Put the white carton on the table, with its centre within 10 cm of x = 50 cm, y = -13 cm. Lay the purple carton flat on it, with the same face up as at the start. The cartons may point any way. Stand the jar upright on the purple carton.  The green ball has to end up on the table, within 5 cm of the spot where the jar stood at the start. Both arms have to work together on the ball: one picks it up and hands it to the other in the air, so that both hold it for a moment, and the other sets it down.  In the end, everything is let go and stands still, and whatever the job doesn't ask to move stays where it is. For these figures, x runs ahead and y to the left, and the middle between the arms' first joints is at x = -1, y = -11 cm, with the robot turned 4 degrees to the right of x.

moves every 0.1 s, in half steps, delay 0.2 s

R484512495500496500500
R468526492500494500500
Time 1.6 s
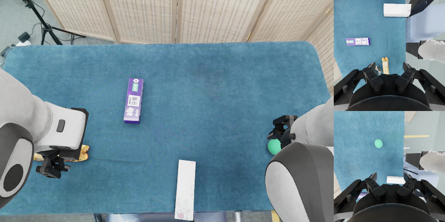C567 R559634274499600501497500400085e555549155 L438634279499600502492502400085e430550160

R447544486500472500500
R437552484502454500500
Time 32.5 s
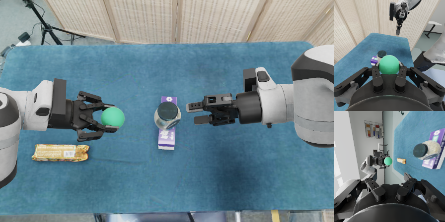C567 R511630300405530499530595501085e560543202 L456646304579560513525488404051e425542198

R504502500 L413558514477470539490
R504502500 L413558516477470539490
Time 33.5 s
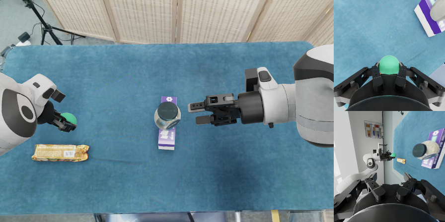C567 R511630300405530499530595501085e560543202 L408678312511599506582494444051e427545219

L415582518493490512490
L443572512498496504490
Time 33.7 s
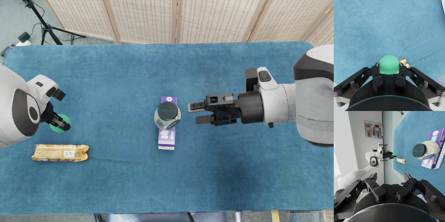C567 R511630300405530499530595501085e560543203 L397689314501600501587500450051e426550231

L469562510
L496542506
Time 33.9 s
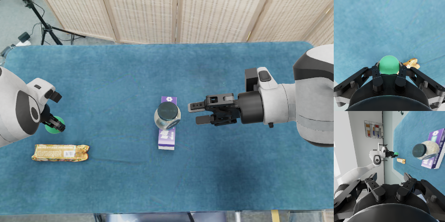C567 R511630300405530499530595501085e560543203 L392695315499600500587500451051e425553237

L498534502
L498522502
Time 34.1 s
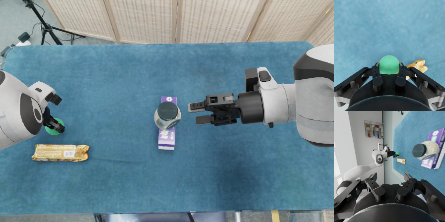C567 R511630300405530499530595501085e560543203 L391701315500600500587500451051e424556242

L498518502
L498508502
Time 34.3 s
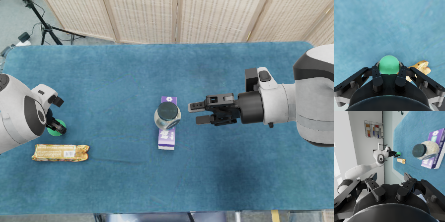C567 R511630300405530499530595501085e560543203 L391703315500600500587500451051e424557243

hold
hold
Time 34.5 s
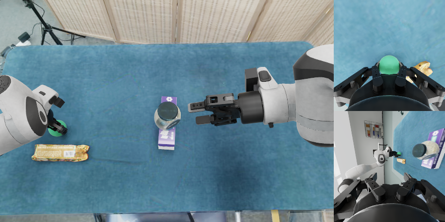C567 R511630300405530499530595501085e560543203 L391704315500600500587500451051e424557244

hold
L498500500500500500534
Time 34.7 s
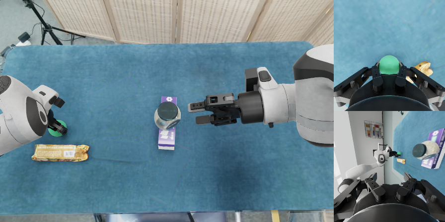C567 R511630300405530499530595501085e560543203 L391704316500600500587500451051e424557244

L500500500500500500534
L500500500500500500534
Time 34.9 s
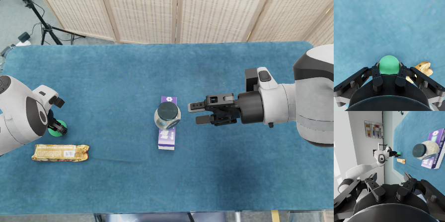C567 R511630300405530499530595501085e560543203 L391704316500600500587500451055e424557244

L500500500500500500526
L500482500500500500517
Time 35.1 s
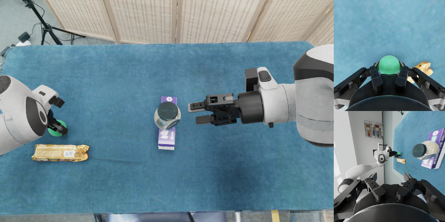C567 R511630300405530499530595501085e560543203 L391704316500600500587500451072e424557244

L500466500500500500508
L500430498
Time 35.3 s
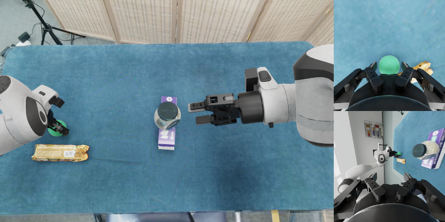C567 R511630300405530499530595501085e560543203 L391702316500600501587500451085e424556242

L500410494
L502402494
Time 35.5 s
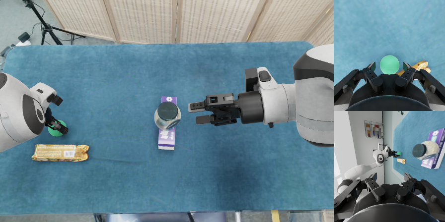C567 R511630300405530499530595501085e560543203 L391694316500600501587500451085e424553237

L500410494
L500438496
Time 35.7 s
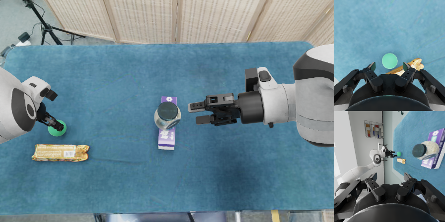C567 R511630300405530499530595501085e560543203 L391686316500600501587500451085e425550232

L500460496
L500486496
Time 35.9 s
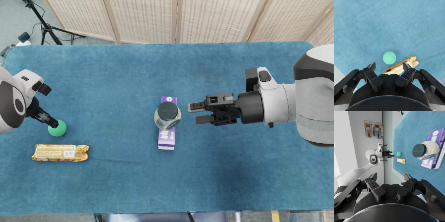C567 R511630300405530499530595501085e560543203 L391677316500600501587500451085e425547226

L500496498
hold
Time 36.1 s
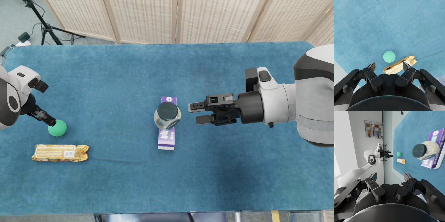C567 R511630300405530499530595501085e560543203 L391676316500600501587500451085e425547225

hold
hold
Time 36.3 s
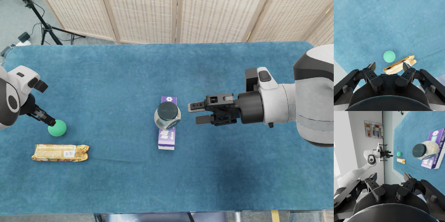C567 R511630300405530499530595501085e560543203 L391676316500600501587500451085e425547225

hold
hold
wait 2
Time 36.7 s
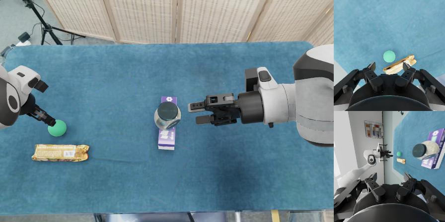C567 R511630300405530499530595501085e560543203 L391676316500600500587500451085e425547225

hold
hold
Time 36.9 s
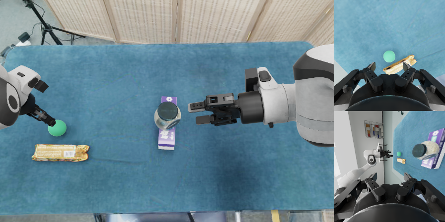C567 R511630300405530499530595501085e560543203 L391676316500600500587500451085e425547225

hold
hold
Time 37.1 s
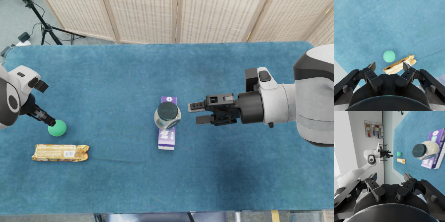C567 R511630300405530499530595501085e560543203 L391676316500600500587500451085e425547225

hold
hold
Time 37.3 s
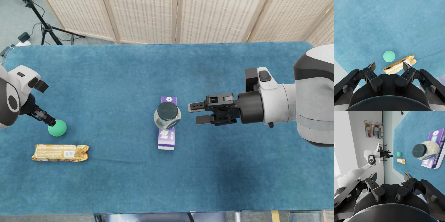C567 R511630300405530499530595501085e560543203 L391676316500600500587500451085e425547225

hold
hold
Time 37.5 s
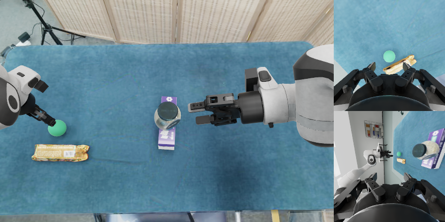C567 R511630300405530499530595501085e560543203 L391676316500600500587500451085e425547225

done
